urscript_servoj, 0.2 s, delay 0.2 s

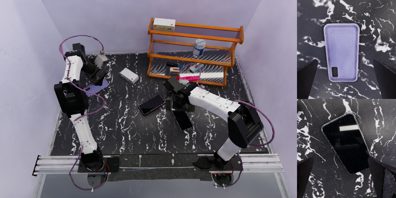R joints 40 94 69 -50 17 44, 265 -115 79, 38 -6 -92, -11 -99 2, 91. L joints 10 128 116 -64 23 61, 479 353 87, 30 -34 -89, -80 -60 -4, 91. Camera -173 17 940, 51 3 -86, -1 -100 -4
servoj([0.6996, 1.6352, 1.2016, -0.8706, 0.2944, 0.7619]) # right
rq_move(2) # right
servoj([0.1823, 2.2276, 2.0292, -1.1086, 0.4062, 1.0717]) # left
rq_move(1) # left

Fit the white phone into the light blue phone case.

servoj([0.7160, 1.2733, 0.7980, -0.4190, 0.2301, 0.2916]) # right
rq_move(0) # right
servoj([0.2227, 2.3484, 2.2332, -1.2932, 0.3941, 1.1377]) # left
